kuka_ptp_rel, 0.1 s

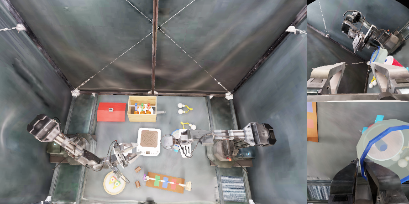R joints 0 -13 22 4 78 -1, -14 -172 194, -6 4 -100, 100 1 -6, 2. L joints -31 -13 50 121 62 -79, -47 71 293, 30 -95 9, -49 -23 -84, 53. Camera -226 7 1233, 43 -1 -90, 2 -100 2

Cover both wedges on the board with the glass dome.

R: PTP_REL {A1 -1.88, A2 -1.21, A3 0.66, A4 3.16, A5 -2.00, A6 -2.92}
R: GRIP(0.0)
L: PTP_REL {A1 -0.05, A2 -0.04, A3 0.04, A4 -0.01, A5 0.00, A6 0.03}
L: GRIP(52.5)
